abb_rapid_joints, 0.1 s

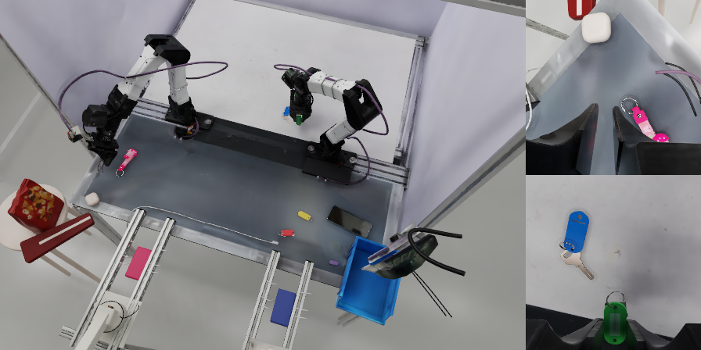R joints 58 70 43 -54 8 44, 100 -142 68, 22 6 -97, 23 -97 -1, 21. L joints 148 81 50 -12 -5 19, -333 477 122, -67 31 -68, 63 71 -30, 15. Camera -797 -288 1351, 42 14 -89, 30 -95 -1
T_ROB_R: MoveAbsJ [58.3,70.2,42.9,-53.7,8.4,44.2], vmax, fine, tool0;
T_ROB_R: g_MoveTo 21.4;
T_ROB_L: MoveAbsJ [148.3,80.9,49.8,-11.9,-4.8,19.1], vmax, fine, tool0;
T_ROB_L: g_MoveTo 14.8;

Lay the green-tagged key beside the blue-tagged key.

T_ROB_R: MoveAbsJ [50.0,75.0,43.3,-49.5,10.6,45.7], vmax, fine, tool0;
T_ROB_R: g_MoveTo 0.0;
T_ROB_L: g_MoveTo 16.0;
